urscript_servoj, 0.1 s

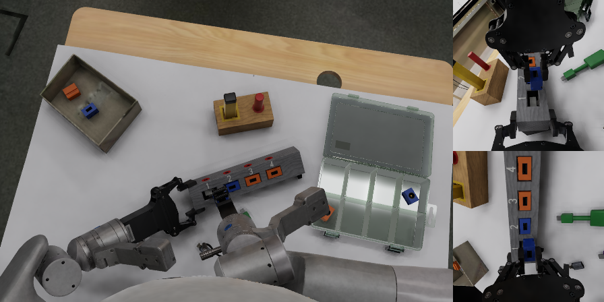R joints 32 23 -89 -115 117 -60 -67, 263 46 82, 43 23 -88, -74 -47 -48, 15. L joints 36 20 6 -96 30 -32 -23, 265 104 42, 63 -69 -36, -75 -42 -50, 44. Camera 134 17 944, 24 4 -97, 18 -98 0
servoj([0.5591, 0.4081, -1.5490, -2.0136, 2.0372, -1.0432, -1.1721]) # right
rq_move(201) # right
servoj([0.6217, 0.3431, 0.1000, -1.6729, 0.5287, -0.5543, -0.3961]) # left
rq_move(96) # left

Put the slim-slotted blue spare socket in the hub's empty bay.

servoj([0.5125, 0.3494, -1.5331, -1.9789, 1.9656, -1.0888, -1.1891]) # right
rq_move(255) # right
rq_move(255) # left
